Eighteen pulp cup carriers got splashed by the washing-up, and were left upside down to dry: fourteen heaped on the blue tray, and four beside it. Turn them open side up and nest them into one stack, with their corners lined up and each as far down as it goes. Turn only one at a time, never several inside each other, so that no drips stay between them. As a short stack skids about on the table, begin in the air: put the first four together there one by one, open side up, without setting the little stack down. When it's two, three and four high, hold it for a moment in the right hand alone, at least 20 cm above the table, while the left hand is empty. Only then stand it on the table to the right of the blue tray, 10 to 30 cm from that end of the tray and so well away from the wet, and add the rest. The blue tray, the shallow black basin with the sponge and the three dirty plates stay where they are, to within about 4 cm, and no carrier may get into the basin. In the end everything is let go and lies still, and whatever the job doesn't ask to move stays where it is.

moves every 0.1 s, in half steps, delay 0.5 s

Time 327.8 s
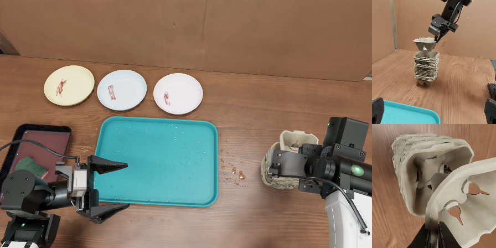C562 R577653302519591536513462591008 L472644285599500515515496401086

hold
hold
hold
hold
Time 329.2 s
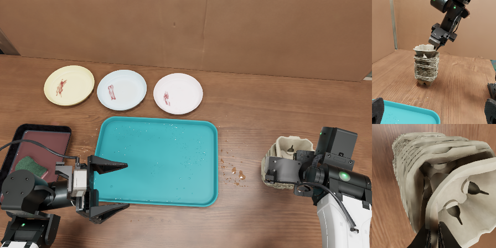C562 R578664302521590537510460591008 L472644285599500515515496401086

R496488500506500501492
R496488500506500501492
R496488500506500501492
R496488500506500501526
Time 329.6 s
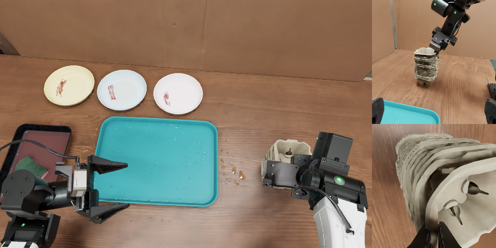C562 R578666302520591537509460591008 L472644285599500515515496401086

R496492500504500502526
R498496500502500502517
hold
hold
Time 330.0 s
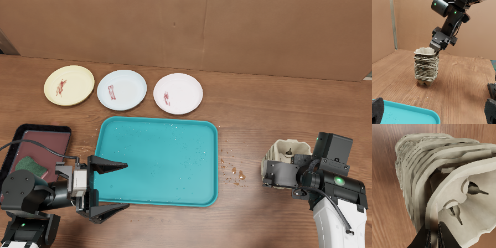C562 R578665302521590538509459591008 L472644285599500515515496401086

hold
hold
hold
R497464484500502500505
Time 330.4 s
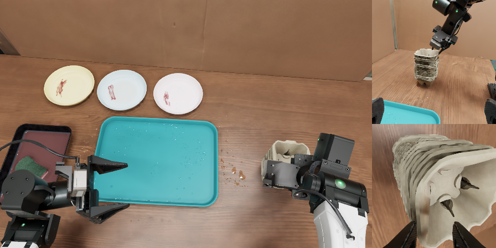C562 R577664302520590540509458590032 L472644285599500515515496401086

R491428471502504498505
R515410464513510493500
R543408470527518487500
R547436467521518488500
R553464465517516490500
R557480467515514491500
